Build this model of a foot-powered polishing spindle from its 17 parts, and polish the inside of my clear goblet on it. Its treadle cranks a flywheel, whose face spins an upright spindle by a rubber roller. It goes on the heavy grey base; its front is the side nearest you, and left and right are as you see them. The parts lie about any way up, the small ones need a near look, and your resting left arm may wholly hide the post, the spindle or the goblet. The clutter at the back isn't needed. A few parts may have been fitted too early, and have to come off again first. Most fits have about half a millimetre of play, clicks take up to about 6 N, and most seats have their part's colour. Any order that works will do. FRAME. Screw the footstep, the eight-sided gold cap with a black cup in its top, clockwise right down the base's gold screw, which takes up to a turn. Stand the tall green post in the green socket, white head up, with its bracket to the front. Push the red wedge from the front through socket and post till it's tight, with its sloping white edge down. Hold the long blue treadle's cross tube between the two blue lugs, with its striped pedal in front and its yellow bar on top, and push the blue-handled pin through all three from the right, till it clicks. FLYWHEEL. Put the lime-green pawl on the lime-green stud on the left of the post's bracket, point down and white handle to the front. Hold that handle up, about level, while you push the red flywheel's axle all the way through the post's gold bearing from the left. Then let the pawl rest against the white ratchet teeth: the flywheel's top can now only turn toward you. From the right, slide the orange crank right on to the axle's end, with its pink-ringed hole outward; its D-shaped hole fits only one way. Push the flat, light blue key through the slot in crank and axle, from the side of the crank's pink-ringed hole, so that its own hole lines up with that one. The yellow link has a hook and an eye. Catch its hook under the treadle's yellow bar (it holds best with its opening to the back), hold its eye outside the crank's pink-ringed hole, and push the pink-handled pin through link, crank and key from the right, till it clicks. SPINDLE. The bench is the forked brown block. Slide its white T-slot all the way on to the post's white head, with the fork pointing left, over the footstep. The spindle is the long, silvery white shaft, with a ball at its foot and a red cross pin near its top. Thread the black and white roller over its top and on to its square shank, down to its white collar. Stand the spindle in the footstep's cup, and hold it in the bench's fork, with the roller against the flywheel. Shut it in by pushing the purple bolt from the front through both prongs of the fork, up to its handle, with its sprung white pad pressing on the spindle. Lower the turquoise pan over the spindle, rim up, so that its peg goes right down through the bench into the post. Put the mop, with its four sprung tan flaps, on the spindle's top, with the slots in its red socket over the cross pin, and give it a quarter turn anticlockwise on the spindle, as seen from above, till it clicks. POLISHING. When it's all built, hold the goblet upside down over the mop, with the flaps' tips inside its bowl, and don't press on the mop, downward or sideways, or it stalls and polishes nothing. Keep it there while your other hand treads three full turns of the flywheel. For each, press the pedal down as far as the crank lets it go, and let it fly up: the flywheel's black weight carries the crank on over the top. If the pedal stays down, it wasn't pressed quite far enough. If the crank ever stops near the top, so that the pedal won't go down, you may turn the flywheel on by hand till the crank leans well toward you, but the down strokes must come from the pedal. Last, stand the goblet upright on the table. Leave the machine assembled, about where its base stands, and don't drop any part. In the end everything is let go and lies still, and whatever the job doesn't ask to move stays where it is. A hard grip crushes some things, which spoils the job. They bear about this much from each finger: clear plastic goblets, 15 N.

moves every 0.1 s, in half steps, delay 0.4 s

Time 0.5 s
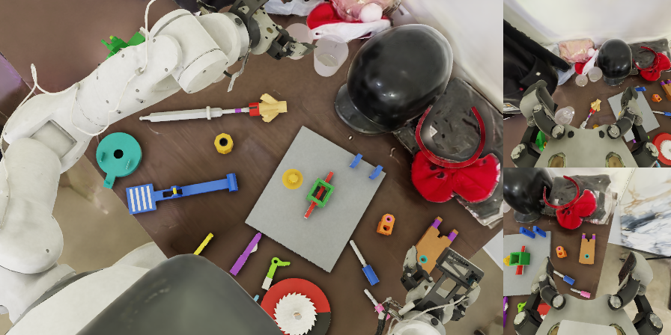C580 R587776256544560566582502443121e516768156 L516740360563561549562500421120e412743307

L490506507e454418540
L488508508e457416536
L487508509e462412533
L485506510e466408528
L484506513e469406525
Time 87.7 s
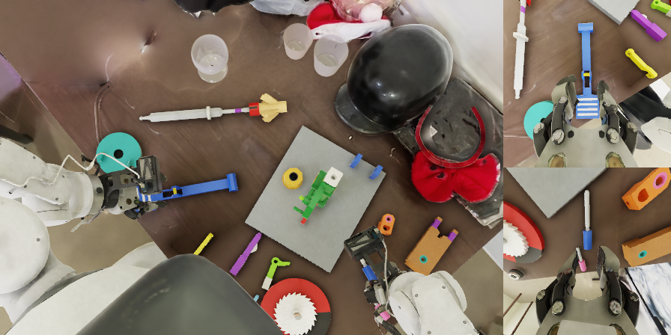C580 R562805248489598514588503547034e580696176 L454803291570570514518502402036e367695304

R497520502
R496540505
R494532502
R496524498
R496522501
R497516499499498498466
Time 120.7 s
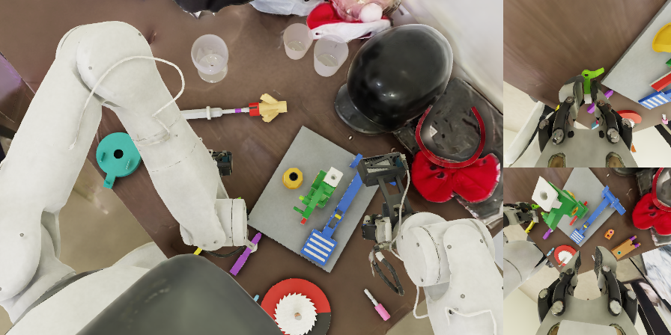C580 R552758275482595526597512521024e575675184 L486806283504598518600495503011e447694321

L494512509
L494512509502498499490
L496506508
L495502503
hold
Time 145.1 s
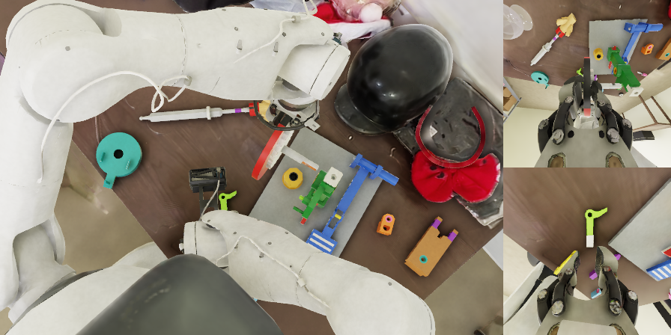C580 R485806275499598521599498511028e542695236 L514755318498600494585499448013e448652306

L498530497497500502490
L498524497
L497520499e514504496
L497520499e513502494
L497516502
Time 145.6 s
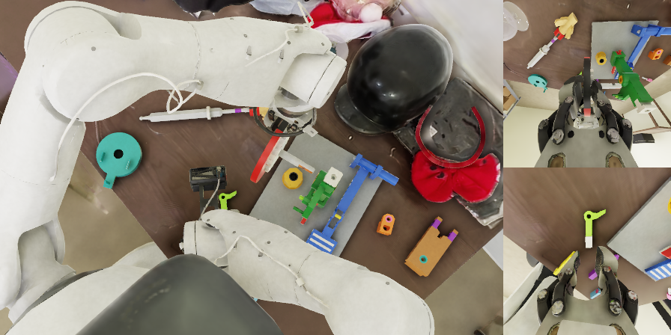C580 R485806276500598521599498511028e541694236 L514764318496600494586500449013e452656307

Re492490503 L498516501
Re492490503 L497518499
L497512499
L497506499
L498504501
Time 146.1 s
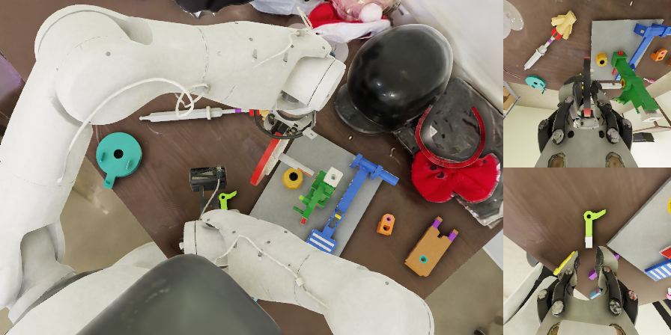C580 R485806276499598521599498511028e541694236 L514768317496600493586500449013e454658307

L498504501
hold
hold
hold
hold
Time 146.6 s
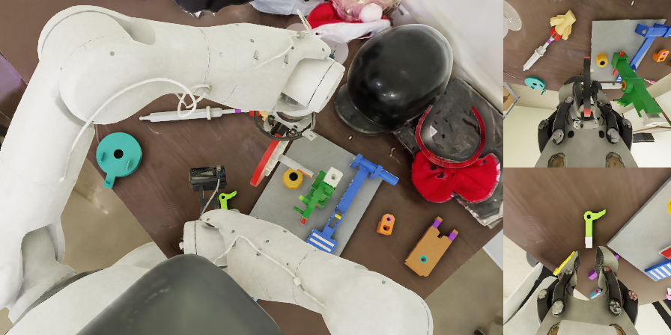C580 R485806276500598521599498511028e540693236 L514769317496600493586500449013e455659307

R501522504
R502540511499502498500
R501532504
R498522501
R498522504
R499516503498500501472
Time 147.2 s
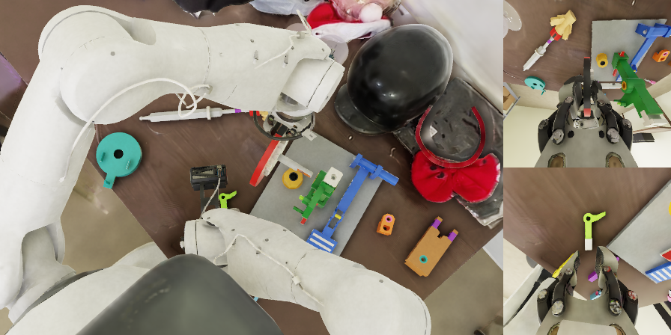C580 R486808277500598522599498511028e539694237 L513770317495600493586500449013e455659307

R497506499498500501472
R499502498500500500484
R499502498500500500488
R499502498500500500488
R499502498500500500488
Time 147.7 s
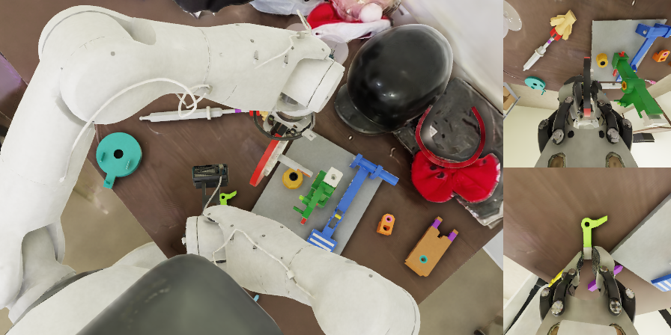C580 R486813278500598521599498510015e537698238 L513770317495600493586500449013e455659307

R499486498
R499472498
R500462500
R501460502e514478493
R499474503
R498490504
hold
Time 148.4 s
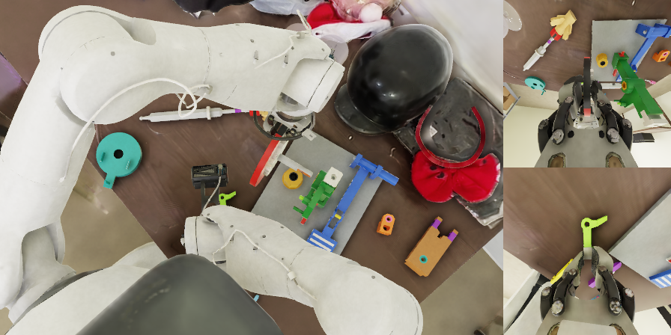C580 R485810277500598520599498510013e538696238 L513770317495600493586500449013e455659307

hold
R497450502499502503490
R492402506496502505490
R492378513498504508490
R495378511498506511490
R499380506495510518490
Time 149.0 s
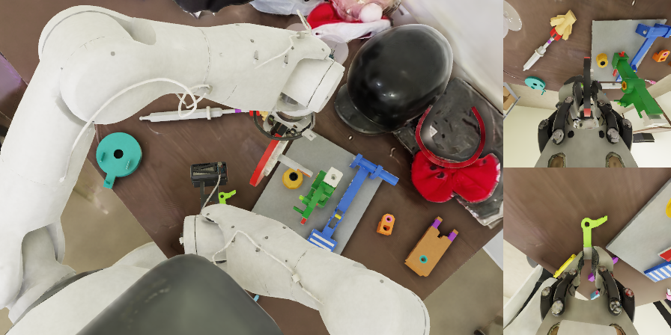C580 R485805277500598520599498510013e540692236 L513770317495600493586500449013e455659307

R499380506496512522490
R505386504494516528490e540440445
R506392498494518530490e541450439
R518412498494520530490
R513428494495520532490
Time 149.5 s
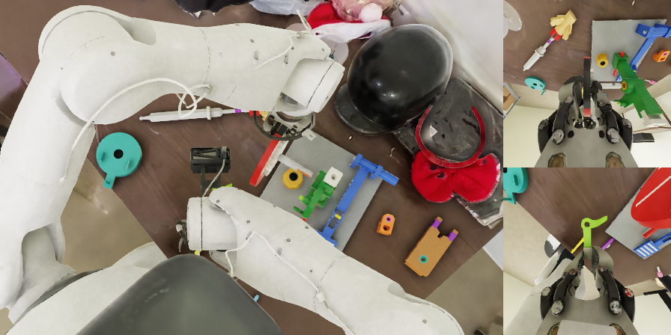C580 R484776277490598515599510504013e547677228 L513770317495600493586500449013e455659307

R516444492496520534490
R514452488496520534490
R517464486494522535490
R516470487497522535490
R518480488499522534490
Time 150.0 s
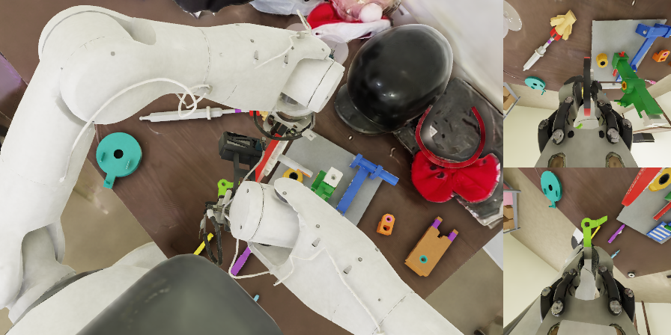C580 R486754276465593513592536486013e559670214 L513770317495600493586500449013e455659307

R518484488500522533490
R519490490500524533490
R521494488500524533490
R523500487500524533490
R523504487502526532490
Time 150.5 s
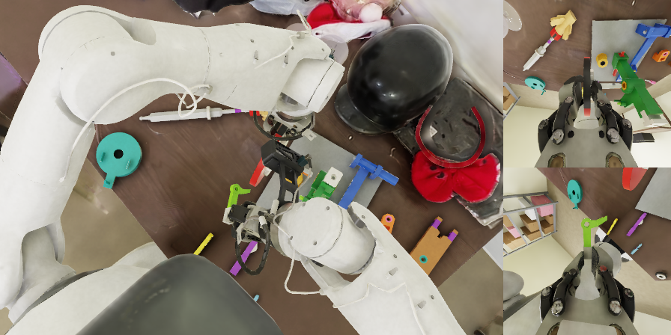C580 R491745273442579520573561469013e572678198 L513770317495600493586500449013e455659307

R523510487503526529490
R523514487504524531490
R525522491505526530490
R528528491505526530490
R529534493507526529490
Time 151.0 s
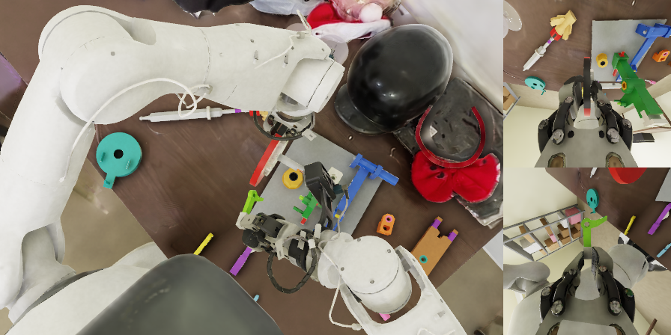C580 R496744271429561535547578459013e579689182 L513770317495600493586500449013e455659307

R531540496509526528490
R532554501512522528490
R534562508514520524490
R525552505507514517490
R517544508504504509490
